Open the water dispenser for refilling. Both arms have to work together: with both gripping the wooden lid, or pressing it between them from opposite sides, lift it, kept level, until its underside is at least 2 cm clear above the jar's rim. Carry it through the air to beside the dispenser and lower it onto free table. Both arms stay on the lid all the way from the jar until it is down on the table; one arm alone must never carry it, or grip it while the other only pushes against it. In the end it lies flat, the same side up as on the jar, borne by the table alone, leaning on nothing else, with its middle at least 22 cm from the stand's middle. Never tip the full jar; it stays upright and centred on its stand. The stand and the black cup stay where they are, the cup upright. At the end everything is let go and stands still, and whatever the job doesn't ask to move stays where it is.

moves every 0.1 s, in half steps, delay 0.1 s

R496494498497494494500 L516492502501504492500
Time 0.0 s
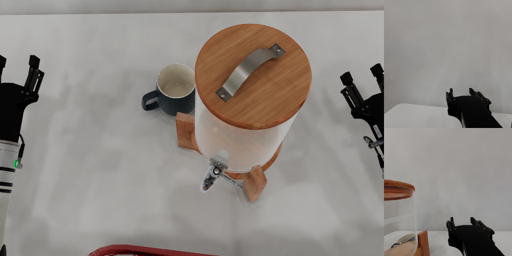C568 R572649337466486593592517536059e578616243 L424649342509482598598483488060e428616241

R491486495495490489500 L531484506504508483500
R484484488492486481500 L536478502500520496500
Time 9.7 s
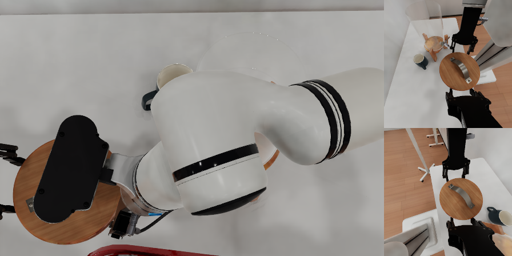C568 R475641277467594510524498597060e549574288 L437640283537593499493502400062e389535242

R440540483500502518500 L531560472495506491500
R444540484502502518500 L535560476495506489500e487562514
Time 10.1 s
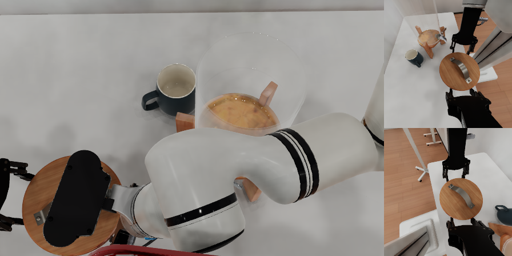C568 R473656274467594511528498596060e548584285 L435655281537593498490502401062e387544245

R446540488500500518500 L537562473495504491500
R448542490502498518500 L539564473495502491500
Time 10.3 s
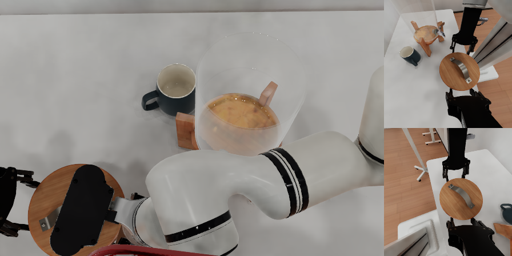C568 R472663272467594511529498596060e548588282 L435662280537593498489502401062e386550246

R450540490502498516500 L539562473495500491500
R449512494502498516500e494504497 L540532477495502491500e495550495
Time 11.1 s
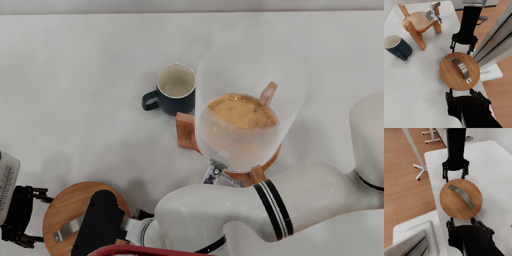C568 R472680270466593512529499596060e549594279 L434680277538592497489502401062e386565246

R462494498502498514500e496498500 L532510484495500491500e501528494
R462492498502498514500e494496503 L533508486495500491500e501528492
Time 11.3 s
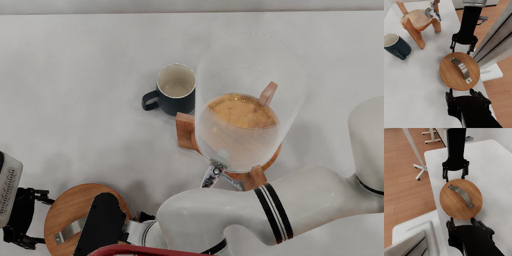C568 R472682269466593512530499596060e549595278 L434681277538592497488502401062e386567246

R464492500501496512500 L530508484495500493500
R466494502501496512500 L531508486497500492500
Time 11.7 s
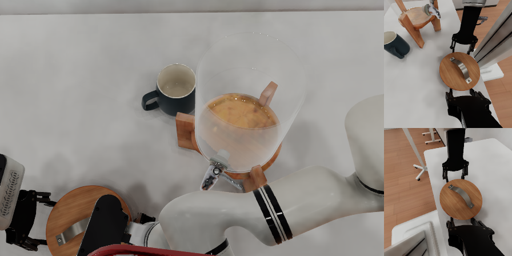C568 R472684269465593511529499596060e549595278 L434684277538592497489502401062e386570245

R466484500503498512500 L529498489495502493500
R466482500503498512500 L529494487495502493500
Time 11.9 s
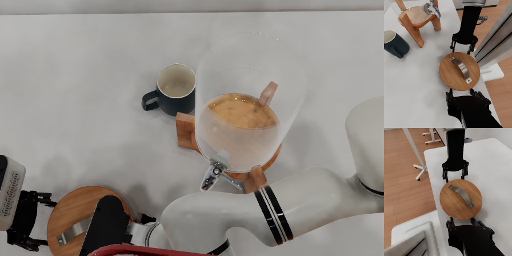C568 R472685269464593512529499596060e549595278 L434685277538592497489502401062e386571245

R468482500501496510500 L531492486495500493500
R468482500501496510500 L531492486497500492500
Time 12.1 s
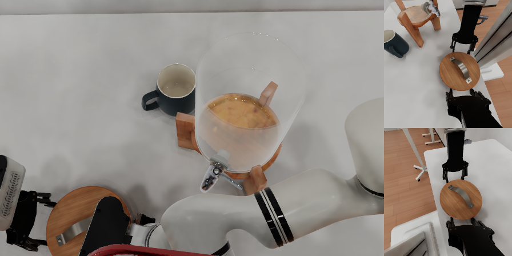C568 R472685269464593512529499596060e549595278 L434685277538592497489501401062e386571245

R468482500501498510500 L531492488497502492500
R468482500501498510500 L531492488497502492500
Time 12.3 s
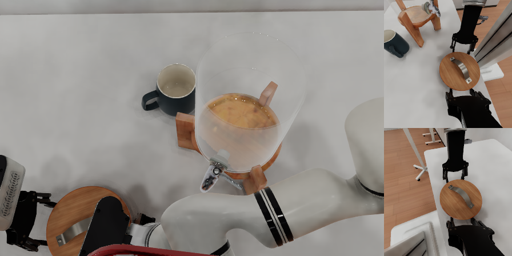C568 R472685269464593512529499596060e549595278 L434685277538592497489501401062e386571245

R468482500501498510500 L531492486495502493500
R468486500501498510500 L531496486495502493500
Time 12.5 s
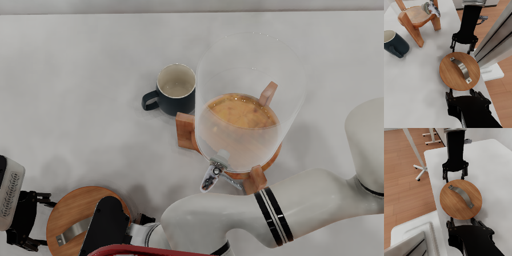C568 R472685269464593512529499596060e549595278 L434685277538592497489502401062e386571245

R468490500501498510500 L531500488495502493500
R468492500501498510500 L533502488497500492500
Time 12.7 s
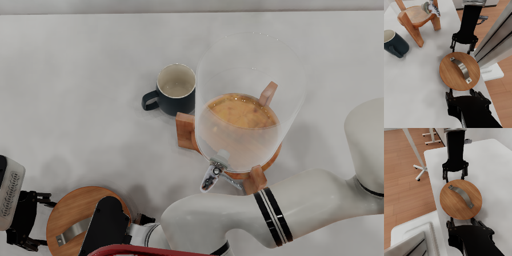C568 R472685269464593512529499596060e549596278 L434685277538592497489501401062e386571245

R468492500501496510500 L533502486497500492500
R468492498501496510500 L530502484495500493500
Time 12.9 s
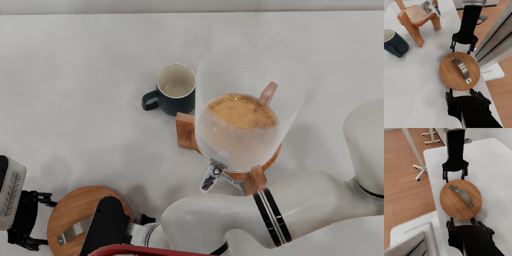C568 R472686270464593512529499596060e549596278 L434686277538592498489502401062e387572245

R468492498501498510500 L530504484495502493500
R467492496501498510500 L532504484495502493500
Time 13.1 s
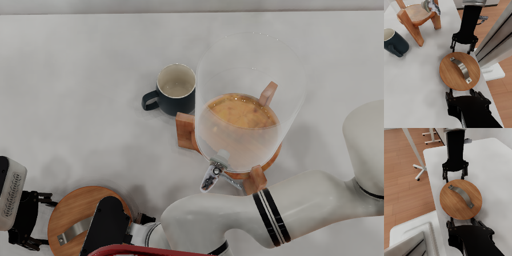C568 R472687270464593512529499596060e549596277 L434687277538592498489502401062e387573245

R500500500500500500500 L500500500500500500500
R500500500 L500500500
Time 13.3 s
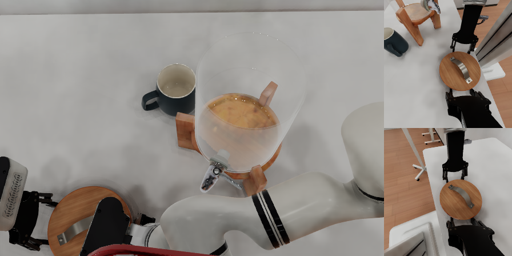C568 R472687270464593512530499596060e549596277 L434687277538592498489502401062e387573245

R496498498 L504500498
R494498501
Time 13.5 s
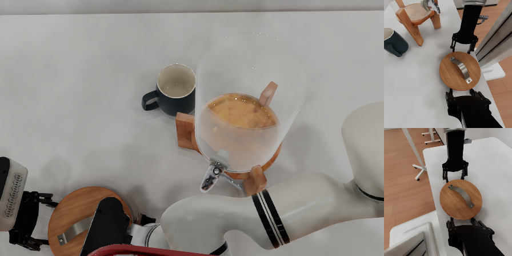C568 R472687270465593512530499596060e549596277 L434687277538592498489502401061e387573245

R504498498 L494500499
R513496494 L484498502
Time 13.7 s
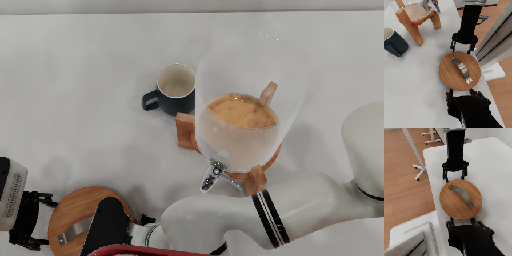C568 R472687270464593512529499596060e549596277 L434687277539592498488502401061e387573245

R527486491 L470486504
R536476494 L462476504
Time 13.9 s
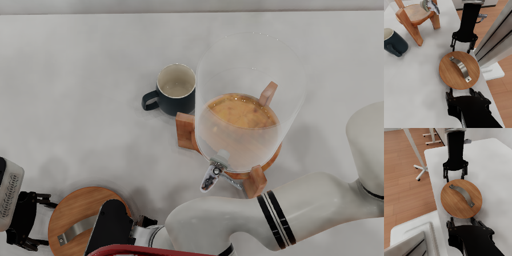C568 R473686268464592512529499596060e551596278 L433687277539592497488502401061e387573244

R538462496 L456460505
R524474501e526504499 L470472504
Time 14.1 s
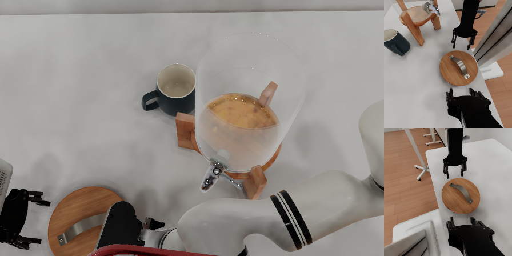C568 R477683267464592511529500596059e554596279 L429684277539592497488502401061e386571243

R509490505e515510492 L486490504
L496500498
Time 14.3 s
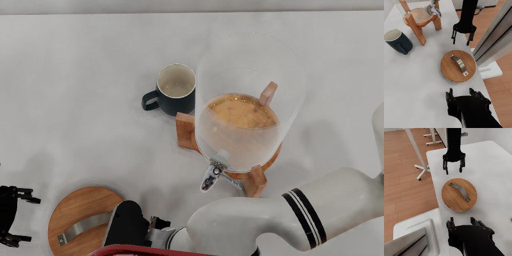C568 R479681267464592512529499596059e556595279 L427681278539592497489502401061e385569242

hold
hold
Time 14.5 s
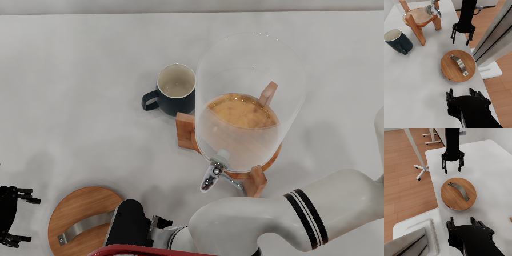C568 R479681268464593512529499596059e557596278 L427681278539592497489502401061e385569242

hold
hold
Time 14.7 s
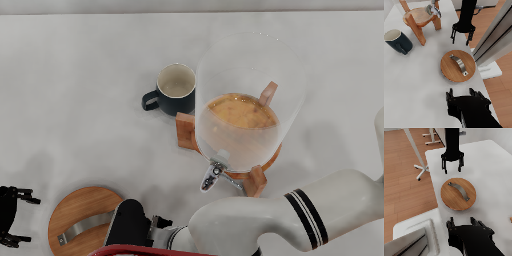C568 R479681268464593512529499596059e557596278 L427681278539592497489502401061e385569242

hold
hold
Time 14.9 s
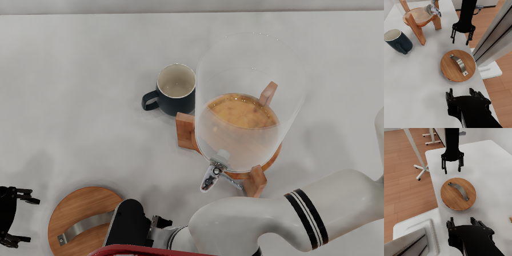C568 R479681268464593512529499596059e557596278 L427681278539592497489502401061e385569242

hold
hold
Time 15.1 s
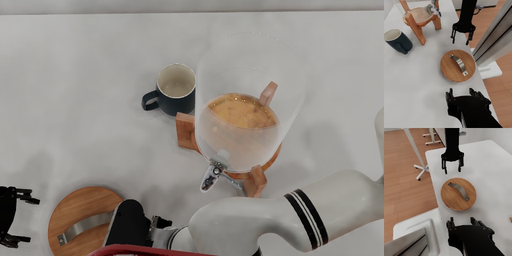C568 R479681268464592512529499596059e557596278 L427681278539592497489502401061e385569242

hold
hold
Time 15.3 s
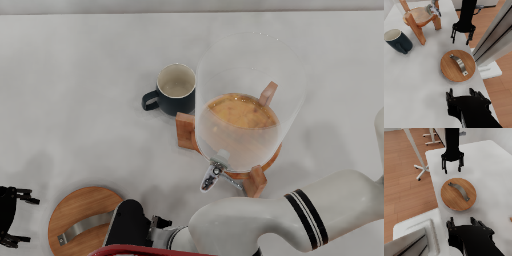C568 R479681268464592512529499596059e557596278 L427681278539592497489502401061e385569242

hold
hold
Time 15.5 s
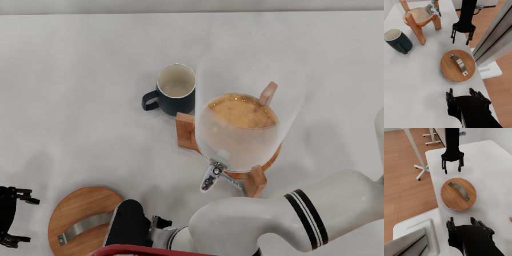C568 R479681267464592512529499596059e557596278 L426681278539592497489502401061e385569242

done
